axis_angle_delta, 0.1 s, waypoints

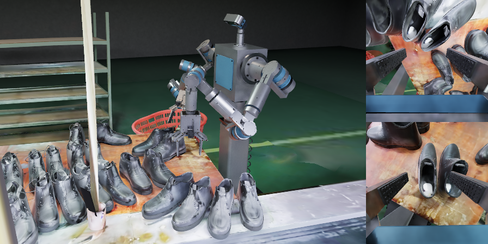R 352 -102 180, 43 17 -88, 38 -93 1, 92. L 457 402 232, -4 -17 -98, 96 -26 1, 91. Camera 956 1671 887, -33 -88 -34, -94 35 0

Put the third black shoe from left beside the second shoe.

right position: 2.2 0.2 -5.0; rotation: 0.48 -0.14 -0.87 0.3
left position: 0.0 0.0 0.0; rotation: -0.96 -0.02 -0.29 0.2; gripper: 9.2
